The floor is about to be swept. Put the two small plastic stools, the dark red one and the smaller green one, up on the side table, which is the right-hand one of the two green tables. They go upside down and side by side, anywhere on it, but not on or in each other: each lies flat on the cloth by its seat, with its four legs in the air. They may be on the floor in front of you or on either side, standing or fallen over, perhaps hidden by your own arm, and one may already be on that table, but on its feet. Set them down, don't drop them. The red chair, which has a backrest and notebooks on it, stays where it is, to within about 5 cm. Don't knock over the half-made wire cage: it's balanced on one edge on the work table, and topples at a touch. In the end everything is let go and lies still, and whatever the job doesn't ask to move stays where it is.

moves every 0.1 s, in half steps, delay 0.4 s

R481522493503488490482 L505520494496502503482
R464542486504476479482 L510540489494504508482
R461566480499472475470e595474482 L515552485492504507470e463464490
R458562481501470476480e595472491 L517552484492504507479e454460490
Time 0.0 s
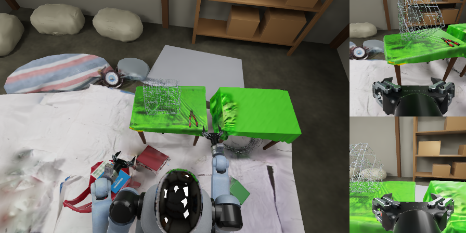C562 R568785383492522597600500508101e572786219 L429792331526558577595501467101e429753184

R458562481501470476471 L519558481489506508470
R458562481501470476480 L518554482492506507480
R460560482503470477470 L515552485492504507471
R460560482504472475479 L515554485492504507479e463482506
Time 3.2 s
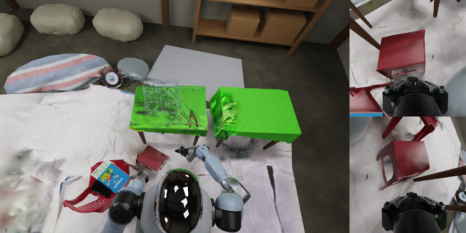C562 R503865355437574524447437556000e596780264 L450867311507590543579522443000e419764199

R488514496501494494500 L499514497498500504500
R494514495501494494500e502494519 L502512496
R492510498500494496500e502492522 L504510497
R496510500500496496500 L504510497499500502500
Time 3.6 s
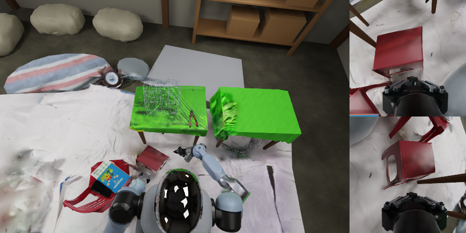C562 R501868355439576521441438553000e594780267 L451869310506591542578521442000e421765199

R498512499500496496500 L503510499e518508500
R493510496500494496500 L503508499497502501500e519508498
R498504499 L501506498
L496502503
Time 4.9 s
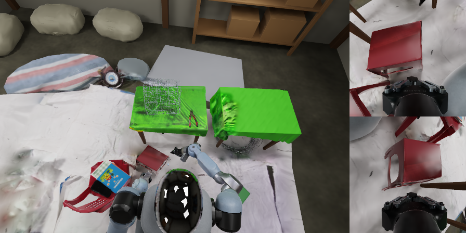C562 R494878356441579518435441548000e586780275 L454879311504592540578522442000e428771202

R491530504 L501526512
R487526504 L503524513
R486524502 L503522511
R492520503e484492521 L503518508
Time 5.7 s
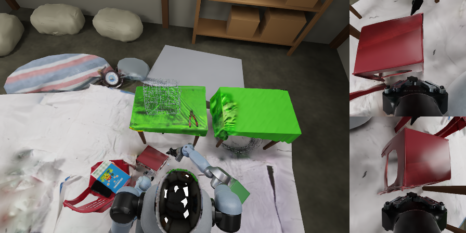C562 R485891358441579517435441548000e572779284 L455892316503592539579522442000e433778210

R494502490 L505500512
R490500488 L506500510
R497502494e507496504 L506500505
Re508494506
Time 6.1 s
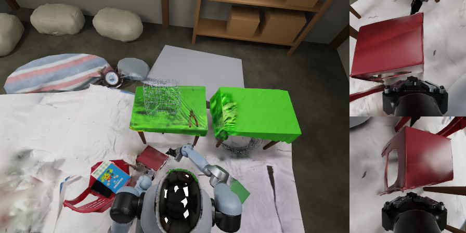C562 R485892358442579517434441547000e571779286 L456893318503592540579522442000e432778213

R504500500
R504500502
hold
hold
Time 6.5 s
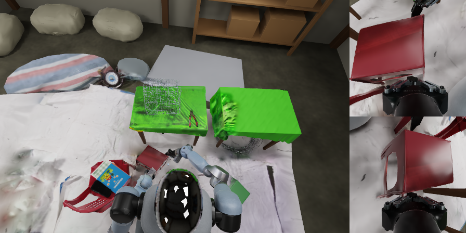C562 R483893356441579517434441547000e572779286 L457893319503592540579522443000e432779214

hold
R497500494 L503500506
R489500486 L511500514
R484500478 L513500518
R484500478 L511500517
R486500479 L509498514
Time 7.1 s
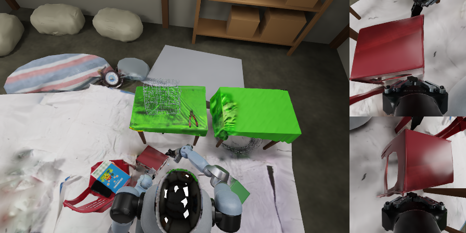C562 R483892356442579517434441547000e572778286 L457893319503592539579522442000e433779214

R484500478 L512496515
R482500477 L515494515
R482500475 L514492516
R480474474 L518466518507500495500
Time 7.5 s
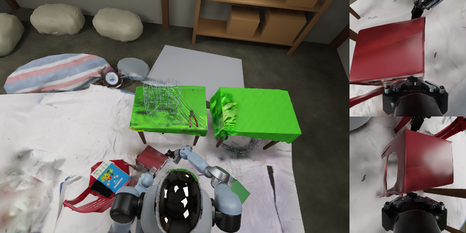C562 R482893355442580519435441548000e573779285 L458894321502592538579522443000e433781216

R478448473 L519440519511500492500
R475430483496496503500 L525424522511500488500e473482482
R475426483497496501500e538486504 L526424525509502487500e471484487
R481426485496496500500e537484510 L533424528507504486500
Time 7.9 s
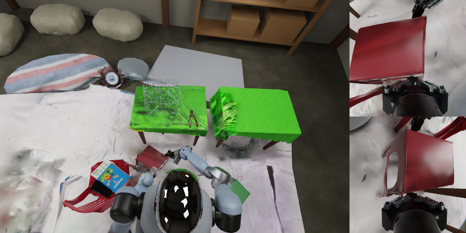C562 R484892353444581518434443548000e575779284 L458893321501592538579522443000e433780216

R486428484494494499500 L543424527505502482500
R489428487494496499500 L541424530506502483500
R492430485492498498500 L543424534507504481500
R498448481492506498500 L543440538504512484500
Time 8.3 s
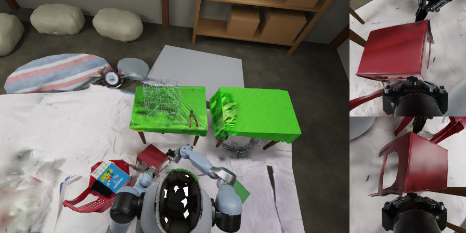C562 R487879354448584517432448551000e584777284 L461881322509591540581517443000e429777212

R505466478493514501500 L537454542501520489500e509516525
R516484474492516503500 L535466545500522491500
R514490469492516503500 L534472547502522492500
R508490468494518503500 L535478545502524492500
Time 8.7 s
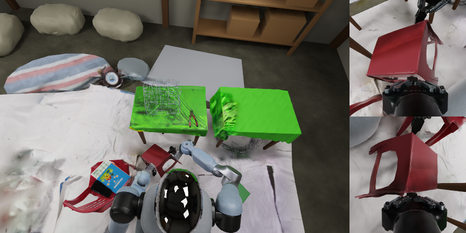C562 R491869355453587516431453555000e590774284 L466872324517590539579510440000e427777213

R503488468494518503500 L541482539502526492500
R487490469495508504500 L534482531504516493500
R482488470495506504500 L534482526502514492500
R483488471495508504500 L539480525500518491500
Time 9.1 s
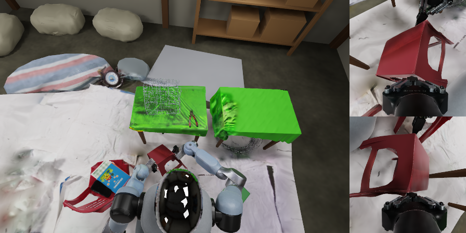C562 R501868355459589521441456568000e595774279 L469870329526591532570505429000e425779220

R485488472495508506500 L537480528502518492500e510514532
R476490472495502506500 L534480522504512493500e527514514
R474490473495500506500 L535482520502508492500
R473488475496502507500 L535482520502508492500
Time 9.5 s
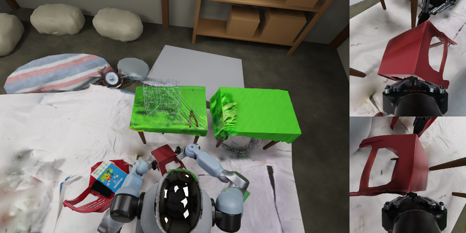C562 R507868354463590524448459574000e597775275 L471870333530591528562503421000e421781227

R473488475497502505500 L535480520502510492500
R469488473496502507500 L535482516502512492500
R470488475496500507500 L535482516502512492500e522512514
R470490475496500507500 L537482515502510492500e529514513
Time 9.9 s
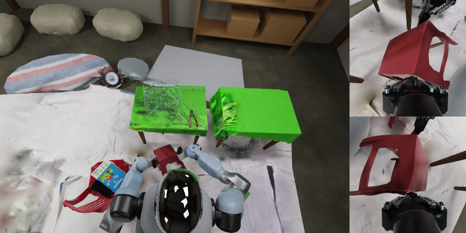C562 R510868353465590525452460578000e599775273 L473869335533591525557502418000e422782231

R467488476496500507500 L536482514502506492500
R463488476496496507500 L529482513504504493500
R460490477496494507500 L529482508504504493500
R457488478498494508500 L530482507504504493500
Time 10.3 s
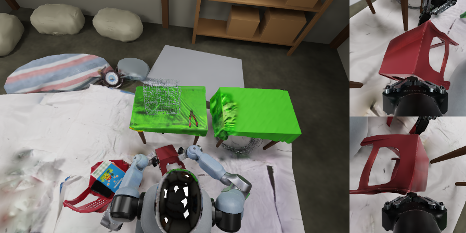C562 R512868353467591525455461581000e600775272 L474869336535591522552500415000e423783234

R458488481498494508500 L530482507504504493500
R458488481498494508500 L530484507504504493500
R456488480498494508500 L530484507504504493500
R456488480498494508500 L529482506501502494500
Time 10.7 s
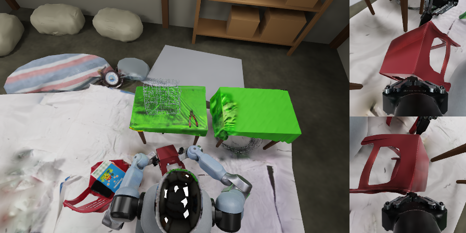C562 R513868352468591525456462581000e600775271 L475869337535591522552501415000e424784235

R456488480498494508500 L529482506501502494500
R458488481498494508500 L530482507504504493500
R458488481498494508500 L531482505504504493500
R458488481498494508500 L531484505504504493500
R458490481498494508500 L531484505504504493500
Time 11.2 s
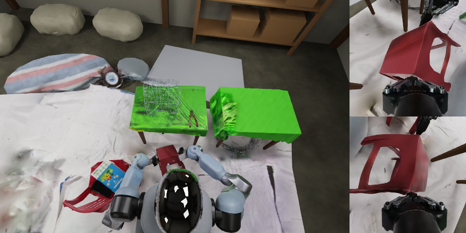C562 R513868352467591525456462581000e600775271 L474869337535591522552500415000e424784235

R468488479494498508500 L538478509497508492500
R477484479487502507500 L547472513491510491500
R483484480484506510500 L553468523489514490500
R484484483481506510500 L557468525489516490500e520514566
R490490481479506510500 L560472524485516490500e525514574
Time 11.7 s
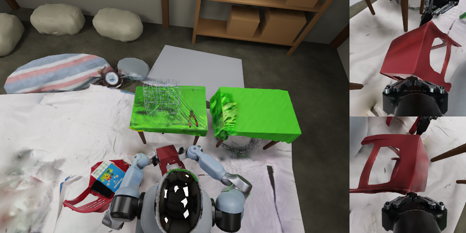C562 R513868352468591524457463582000e600775272 L475869337536591520551499414000e424784238

R491490486479508510500 L566476525483514489500
R489494486478508511500 L566480525482514491500
R487496486480508512500 L564482520484514492500
R476494490489502512500 L554484512490510493500
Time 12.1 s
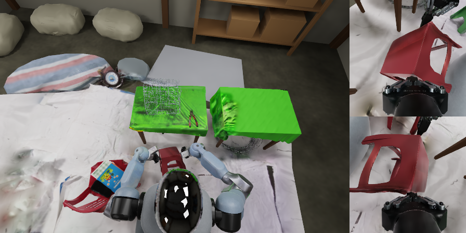C562 R520867351469594514465475590000e601774273 L480866341538592505544487411000e424785251

R469492491492500512500 L552486509491508491500
R470490489490502511500 L553488503488508492500
R470488493490502511500 L554486505490508493500
R463488494492500512500 L548486502493508492500e502492539
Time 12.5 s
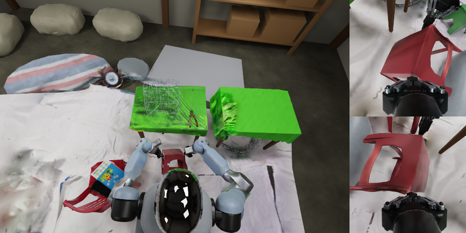C562 R525869350468594506472484595000e601773274 L484865345539592495539479410000e426785264

R460488495494498511500 L546486499493508492500e499490538
R455486495494498512500 L544486498493506492500
R457484496494500512500 L546486499491506491500
R461486498494500512500 L548486498491506491500
